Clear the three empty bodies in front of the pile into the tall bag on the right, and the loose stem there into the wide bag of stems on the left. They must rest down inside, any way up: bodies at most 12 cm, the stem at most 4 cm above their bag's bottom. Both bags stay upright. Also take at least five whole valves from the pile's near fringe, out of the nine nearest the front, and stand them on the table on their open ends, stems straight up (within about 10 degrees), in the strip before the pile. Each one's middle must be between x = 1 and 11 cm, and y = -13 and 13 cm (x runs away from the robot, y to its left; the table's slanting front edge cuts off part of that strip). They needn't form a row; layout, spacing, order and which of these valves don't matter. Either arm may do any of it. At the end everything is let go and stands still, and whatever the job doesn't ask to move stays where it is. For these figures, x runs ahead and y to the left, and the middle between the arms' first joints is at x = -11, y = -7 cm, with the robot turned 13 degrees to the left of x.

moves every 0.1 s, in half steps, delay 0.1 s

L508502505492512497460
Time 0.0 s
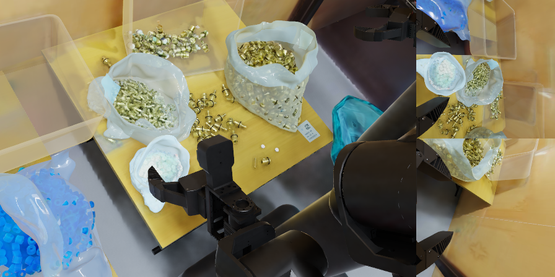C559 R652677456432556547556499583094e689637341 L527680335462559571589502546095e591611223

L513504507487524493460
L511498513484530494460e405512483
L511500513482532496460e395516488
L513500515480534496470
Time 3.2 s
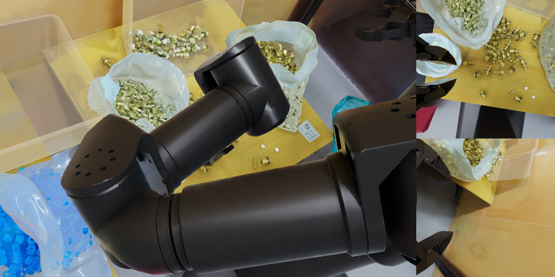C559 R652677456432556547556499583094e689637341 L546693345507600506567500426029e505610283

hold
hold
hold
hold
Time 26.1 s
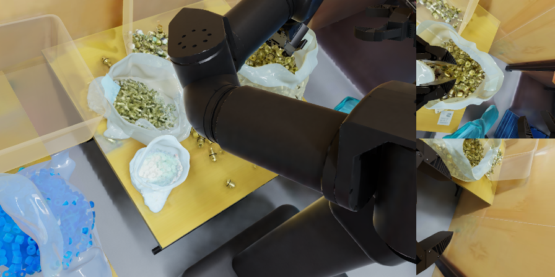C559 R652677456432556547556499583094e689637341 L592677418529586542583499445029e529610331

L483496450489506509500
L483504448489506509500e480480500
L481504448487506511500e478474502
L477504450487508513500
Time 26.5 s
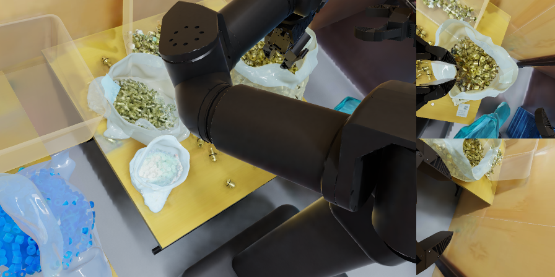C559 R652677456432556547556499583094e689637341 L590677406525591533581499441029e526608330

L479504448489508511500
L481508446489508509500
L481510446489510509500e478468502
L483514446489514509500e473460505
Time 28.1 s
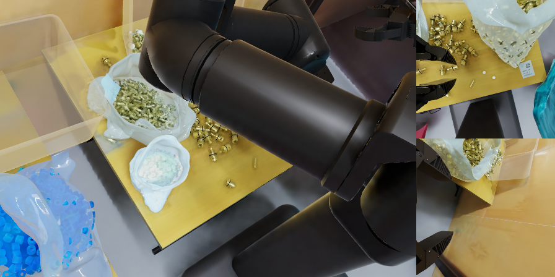C559 R652677456432556547556499583094e689637341 L578694365514599504532500405029e514589330

L482536454500534504500
L487536452498536504500
L480536454498536504500
L484536456500536504500e498500498
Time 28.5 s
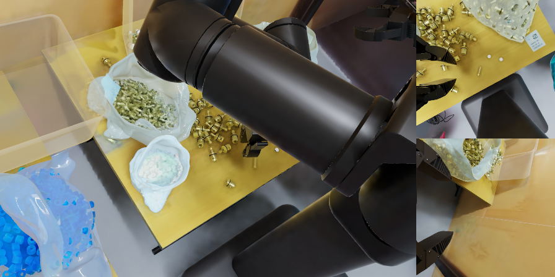C559 R652677456432556547556499583094e689637341 L576702356512599501506500400029e514586331

L480534458500534504500e496506496
L493522467498520500500
L491518473498516502500
L492518479502518502500
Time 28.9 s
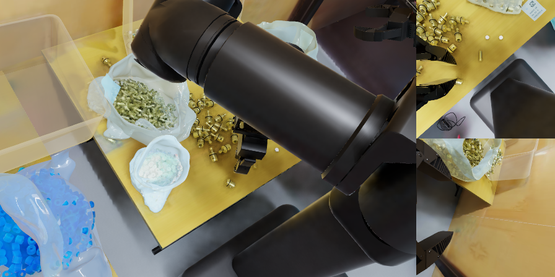C559 R652677456432556547556499583094e689637341 L574708349511599498485500401029e514586331

L490518477500518502500
L492514483500514502500e497510492
L491510489500512502500e493512489
L493512485500508500500
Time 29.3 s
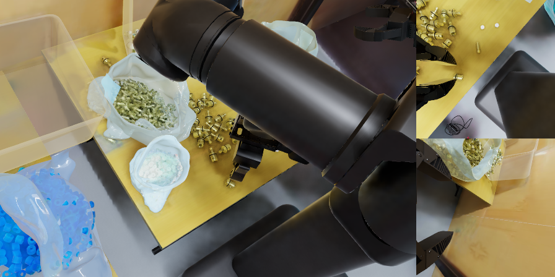C559 R652677456432556547556499583094e689637341 L572711345509600498473500404029e514587331

L497510488500508500500
L495510487500508502500
L495510489500508502500
L495508491500508500500e493512487
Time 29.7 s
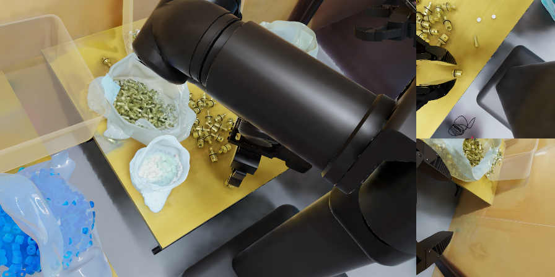C559 R652677456432556547556499583094e689637341 L572713342508600497467500406029e514588331

L496504496e491510485
L498502496
hold
hold
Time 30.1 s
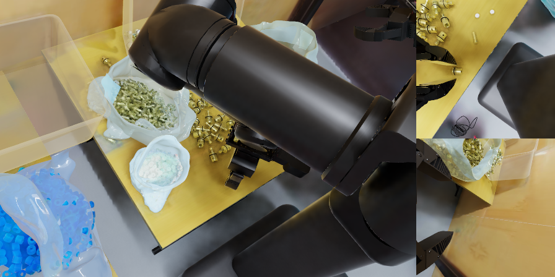C559 R652677456432556547556499583094e689637341 L571714342508600497464500407029e514589329

L502512502
L502524502
L500526502
L498524500
L498522500e500528484
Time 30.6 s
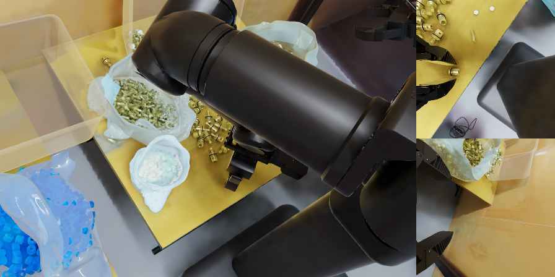C559 R652677456432556547556499583094e689637341 L572718342509600497464500407029e515592329

L500520500e498528482
L500514498
L500508502
L498504502500500502479
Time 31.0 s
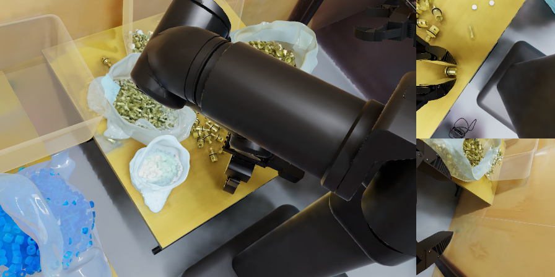C559 R652677456432556547556499583094e689637341 L572722341508600497464500407029e515596327

L498502502500500502479
L500500502500500500485e493510485
L498500502500498500491e492510483
L498482500500498500491
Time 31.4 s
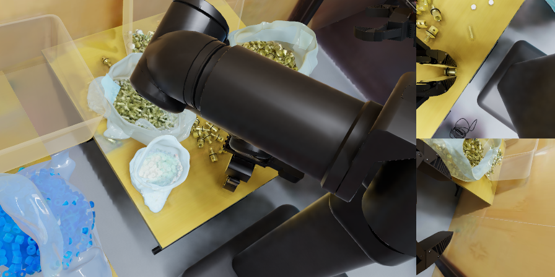C559 R652677456432556547556499583094e689637341 L572722342508600496464500407019e514596326

L498464502500500500491
L498454504
L495454506
L497472506e485490488
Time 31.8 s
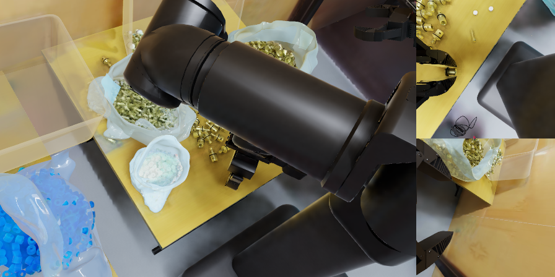C559 R652677456432556547556499583094e689637341 L572715341508600496464499407019e512593326

L497490506e491502487
hold
hold
hold
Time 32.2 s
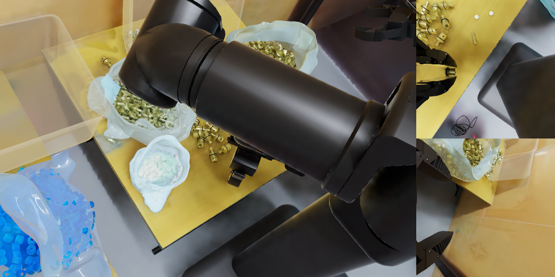C559 R652677456432556547556499583094e689637341 L572713342508600496464499407019e511592325

hold
hold
hold
hold
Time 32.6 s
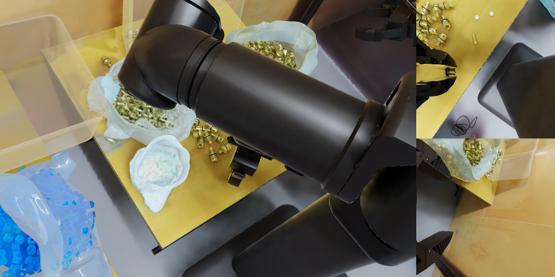C559 R652677456432556547556499583094e689637341 L572713342508600496464500407019e511592324

L505488515500498498490
L509476529498496496490
L518456558497492490490
L522442581497490486490
L525434595499488486490
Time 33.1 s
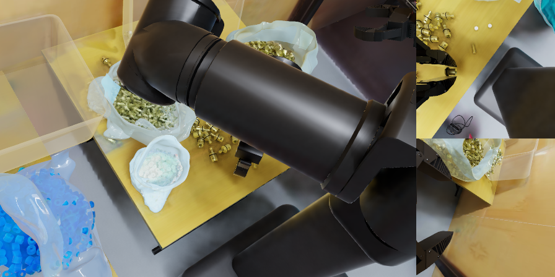C559 R652677456432556547556499583094e689637341 L575707348514599493468498405019e510590325

L525432595499488486490
L527432595499488486490
L527432595499488486490
L531434595500486484490e509500511
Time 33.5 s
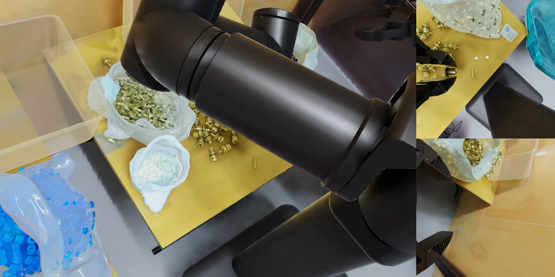C559 R652677456432556547556499583094e689637341 L581693366525597493476499403019e510585327

L529436595500486484490e511506511
L527450577499486486490
L522460562499486488490
L519468552499486490490
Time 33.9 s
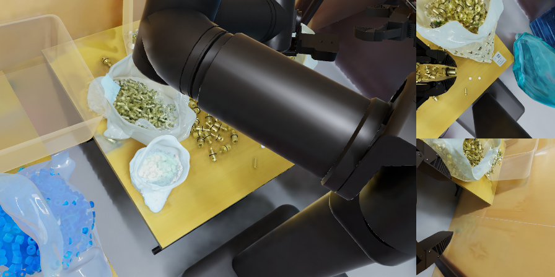C559 R652677456432556547556499583094e689637341 L586682383535593495486500401019e513586330

L519472550501486492490
L519476548501482492490
L519478550499480490490e513522507
L519480552499478490490e516526506
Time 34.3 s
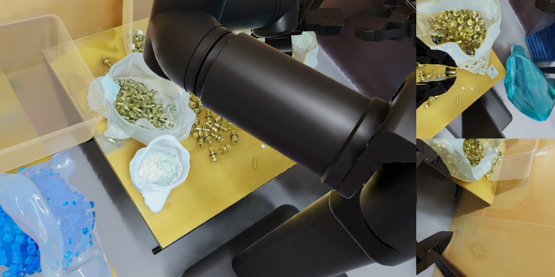C559 R652677456432556547556499583094e689637341 L590676393542591499498500400019e515587332

L521484552501474490490
L521488552503470492490
L519494550501466492490
L520498546501464492490
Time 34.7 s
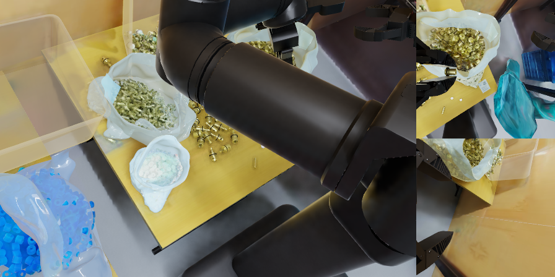C559 R652677456432556547556499583094e689637341 L593673403546588509518500402019e519592333

L518504544501462492490
L518506540503464492490
L518508540503464492490
L521520536501466494490e538554498
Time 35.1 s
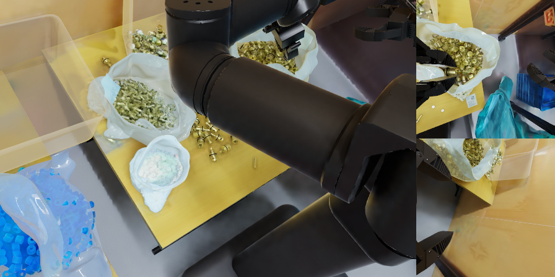C559 R652677456432556547556499583094e689637341 L596674413546586524544501410019e523599333

L523530534501470494490e546556498
L524544524501480494490
L518548518500490498490
L509530509
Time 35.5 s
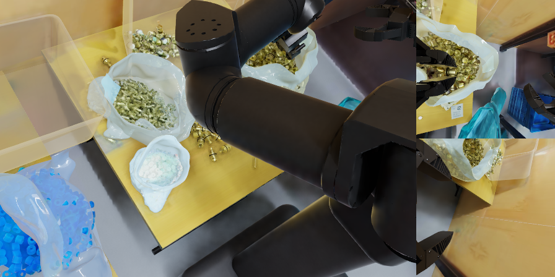C559 R652677456432556547556499583094e689637341 L600681419543584533560500420019e531608333

L510526505
L507532509
L510534503
L506522503
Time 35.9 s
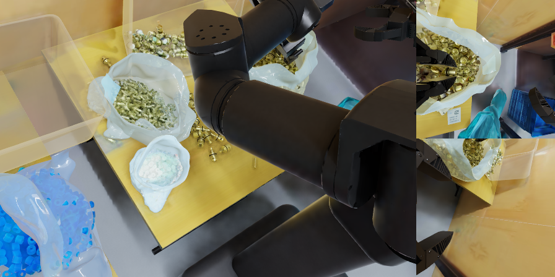C559 R652677456432556547556499583094e689637341 L601687421543584533561500421019e534611334

L506516503
L506516503
L506518503
L506516503
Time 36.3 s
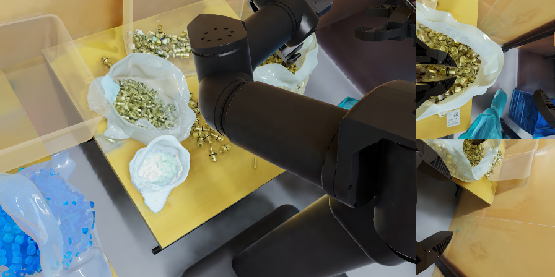C559 R652677456432556547556499583094e689637341 L602690421543584533561500421019e536612334

L506514503
L506514503
L504512500
L504506500
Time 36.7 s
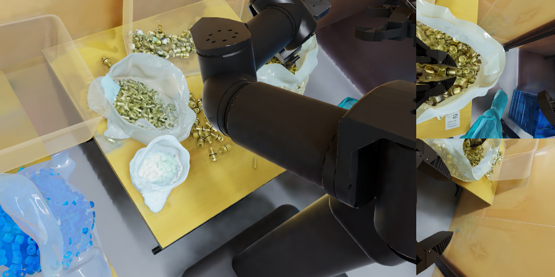C559 R652677456432556547556499583094e689637341 L603693422543584533561500421019e538612334

hold
hold
hold
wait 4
L500500500500498500514
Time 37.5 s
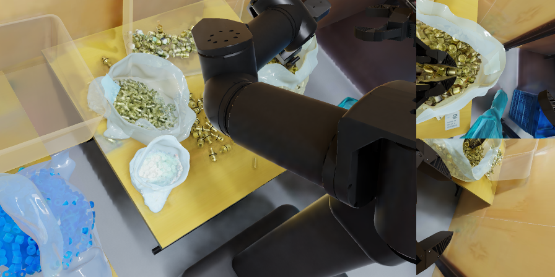C559 R652677456432556547556499583094e689637341 L603694422543584533561500421019e538613334

L500498500500498500512
L500498498500500498509
hold
L492480495
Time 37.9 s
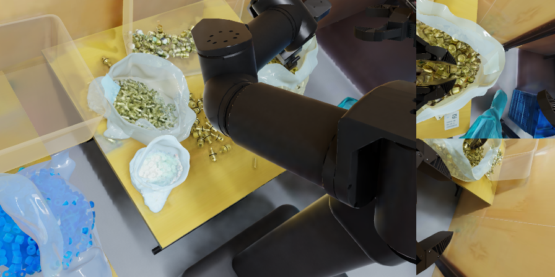C559 R652677456432556547556499583094e689637341 L603693422543584533561500421029e538613334

L491460493
L481424490500496502500
L476402482500492502500
L480414474500480502500
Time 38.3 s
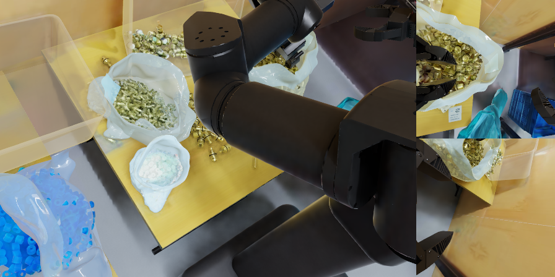C559 R652677456432556547556499583094e689637341 L601684419542585533563499422029e534612333

L483444464497470506500
L498472456494466503500
L502484458494464501500
L504492454492462499500e555560469
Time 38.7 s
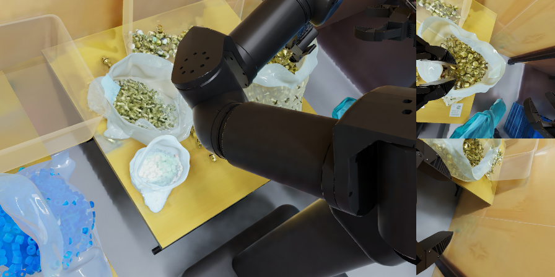C559 R652677456432556547556499583094e689637341 L596674412528588539579502438029e535617328

L505498452492462499500e541542474
L491508449490462503500
L492516439485462505500
L492528437484468502500
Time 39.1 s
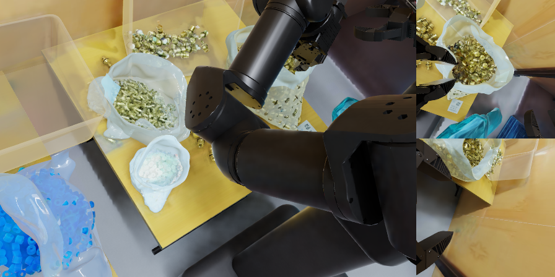C559 R652677456432556547556499583094e689637341 L596673403517590540591501458029e544626322

L494536437484474502500
L497544445484484500500e466504475
L496542455488490503500e447490485
L482540462491494509500
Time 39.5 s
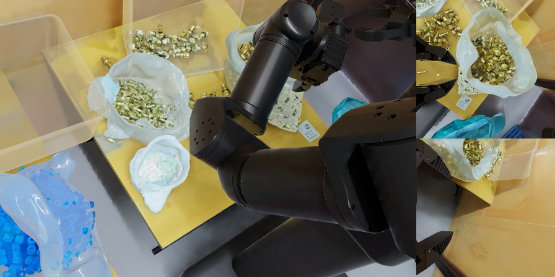C559 R652677456432556547556499583094e689637341 L596681391510594532597498474029e546632316

L494538459490496503500
L494540457488496501500
L494542457488494503500e471494489
L494542457488494503500e465490493
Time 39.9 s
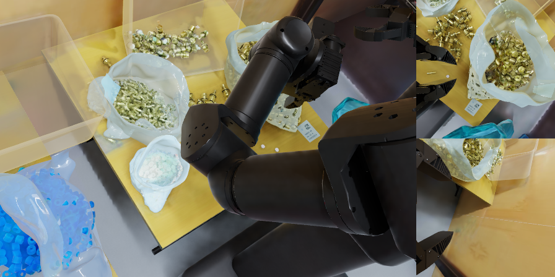C559 R652677456432556547556499583094e689637341 L594689383507597525597499478029e543632312

L486540460489496505500
L492538461490496503500
L494542457490494503500
L492544455488494503500e475492492
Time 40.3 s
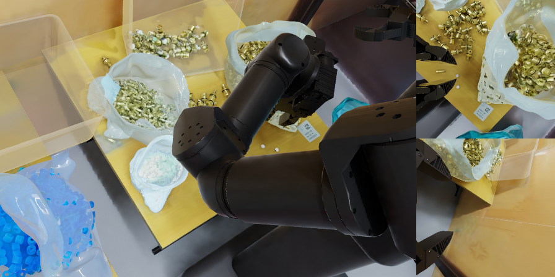C559 R652677456432556547556499583094e689637341 L593696375504598518598499481029e539632310

L492544455488494503500e470486497
L484540462489496505500
L490538461490496503500
L494524475494496501500
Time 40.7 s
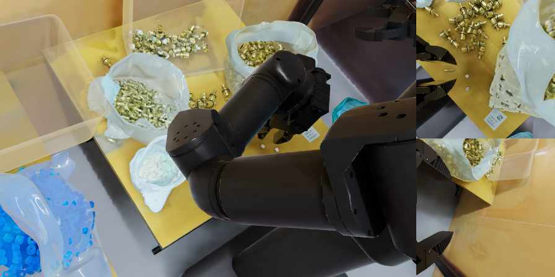C559 R652677456432556547556499583094e689637341 L592705367502599510599500485029e536631308

L496524476494496501500e486492501
L494524475492496501500e483490504
L488524477494498503500
L491516487
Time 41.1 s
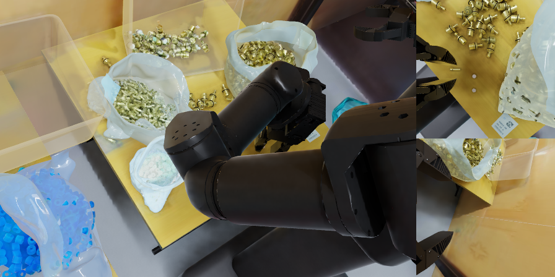C559 R652677456432556547556499583094e689637341 L592710361501600505599499487029e535631307

L493514487496498502500
L495512485e489492507
L497512488496498500500e487490507
L493510491
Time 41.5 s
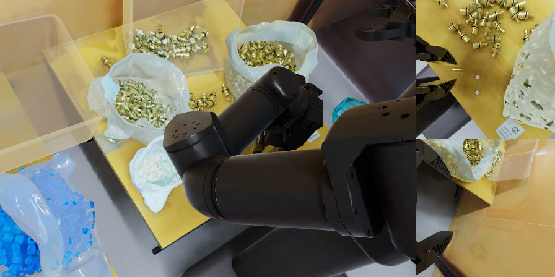C559 R652677456432556547556499583094e689637341 L591713359501600502599499488029e534630307

L493510493498498502500
L493512489496496502500
L497510492
L499504494e491492507
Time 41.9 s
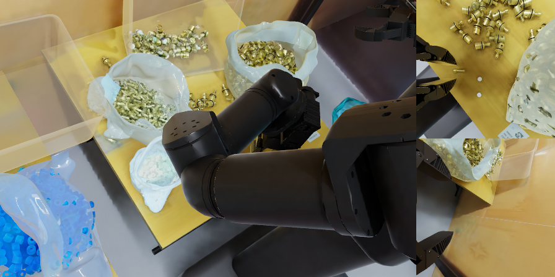C559 R652677456432556547556499583094e689637341 L590714357501600500599499489029e533630307

Le489490509
L494498503
L496500504
L498500502
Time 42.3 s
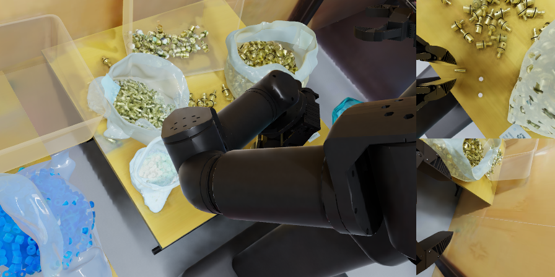C559 R652677456432556547556499583094e689637341 L591715356501600500599499490029e532629308

hold
hold
L496512502500498500489
L494524501500498500489
L494526499500498502492
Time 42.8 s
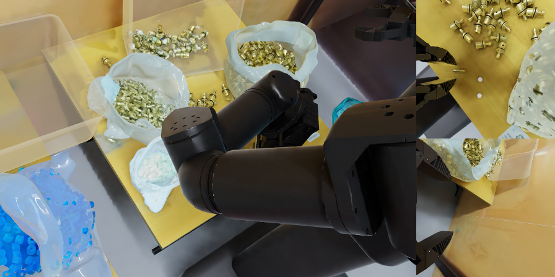C559 R652677456432556547556499583094e689637341 L590716357501600500600499491024e532629308

L500522498
L504522496
L502522496
L502516496
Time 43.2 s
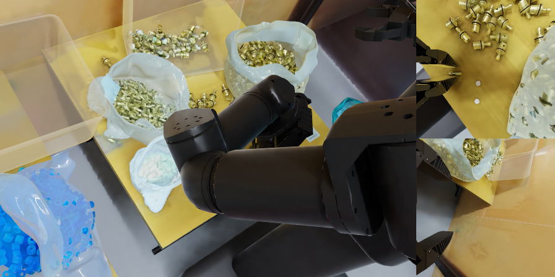C559 R652677456432556547556499583094e689637341 L589721357500600500600500491019e533630308

L504508498
L504504498500500500481
L504502498500500500481
L504502498500500500489
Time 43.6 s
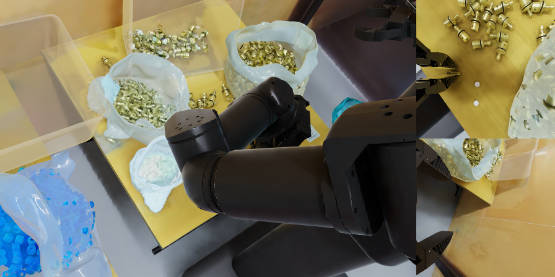C559 R652677456432556547556499583094e689637341 L589722357500600500600500491009e534630308

L504502498500500498495
L504482496500500498495
L502464496500500500495
L502456502
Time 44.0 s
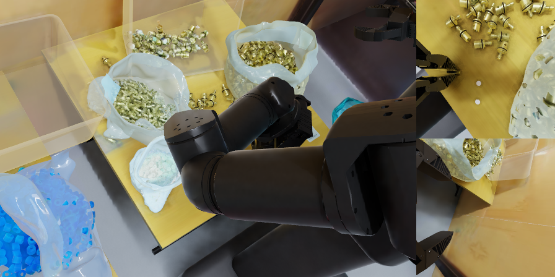C559 R652677456432556547556499583094e689637341 L589720356500600500600500491006e533629308

L502454504e479484508
L497472506e483486508
L495490506
hold
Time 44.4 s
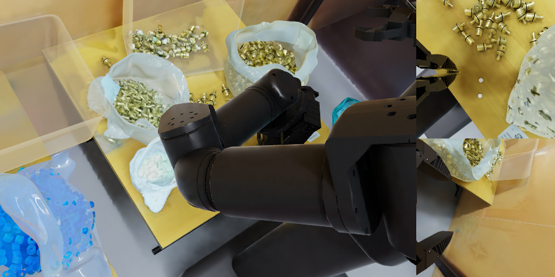C559 R652677456432556547556499583094e689637341 L590713357500600500600500491006e530628308

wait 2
L483492508502492500495
L466486515504484500495
L454480520506480501495
L454478520506478499495
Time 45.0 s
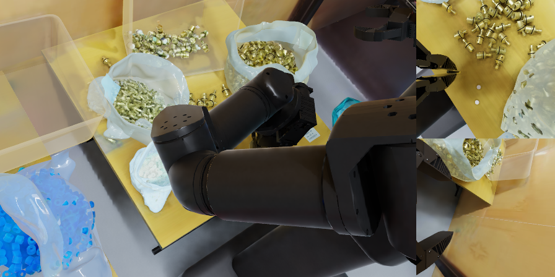C559 R652677456432556547556499583094e689637341 L585712358500600502600500499006e528627306

L454478520506478499495
L452478519506478501495e468480483
L454478520506478501495e467478485
L450478523506478501495
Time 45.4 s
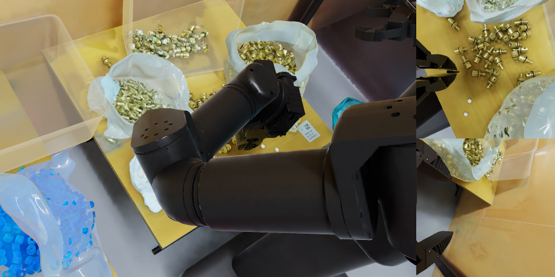C559 R652677456432556547556499583094e689637341 L575707362499600506599500515006e522624301

L452478521506478501495
L450476523508478501495
L452476521508478501495
L452478519506476501495
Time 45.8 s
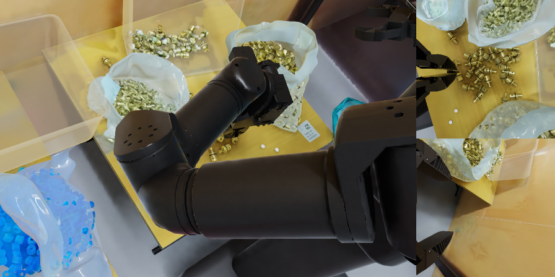C559 R652677456432556547556499583094e689637341 L564703367496599511595500531006e517621298

L454478520506476503495e479482490
L452480519506478503495e478480494
L450480521506480503495
L450484521506478503495
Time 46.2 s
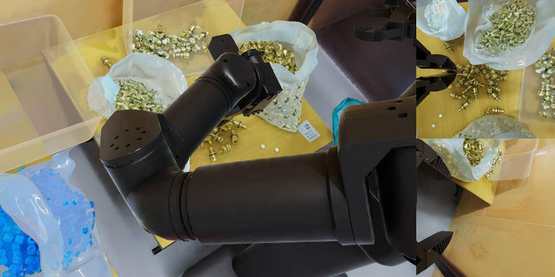C559 R652677456432556547556499583094e689637341 L554699371493599514589500546006e513618295

L448490523506476503495
L448498523506476503495
L448508519506476505495
L448516519504476504495
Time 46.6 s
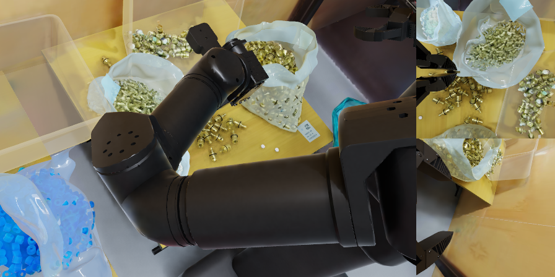C559 R652677456432556547556499583094e689637341 L544697375488598517580500560006e512617293

L452524517504478502495e499498506
L454526520504478502495e501498508
L452530517504480504495
L456532518504480504495
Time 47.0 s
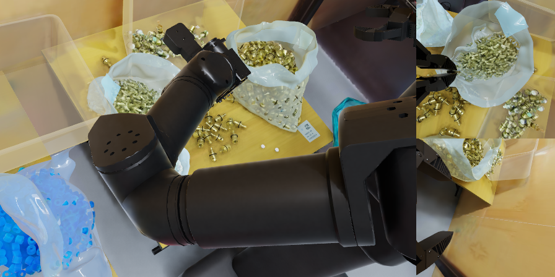C559 R652677456432556547556499583094e689637341 L533702379483597517569499573006e512618294

L477520508502488502495
L483522506502492502495
L481526510502490502495
L485522505500492502495
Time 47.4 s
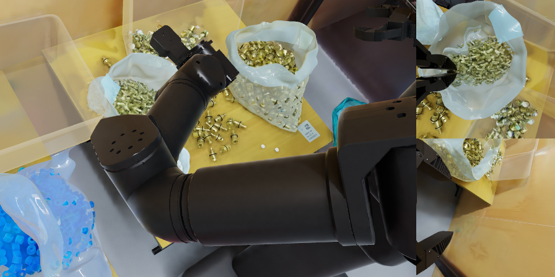C559 R652677456432556547556499583094e689637341 L528707382479596517562500579006e514619295

L494520503
L496522504500498500495
L496522500
L498514500
